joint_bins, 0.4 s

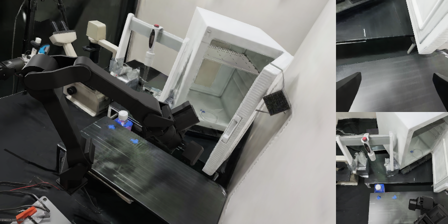R joints -49 68 41 -20 -20 -33, 257 -202 127, 68 -25 -69, -20 -97 15, 84. Camera -313 -328 616, 79 29 -54, 50 -82 28

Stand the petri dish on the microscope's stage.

164 117 128 159 129 183 255
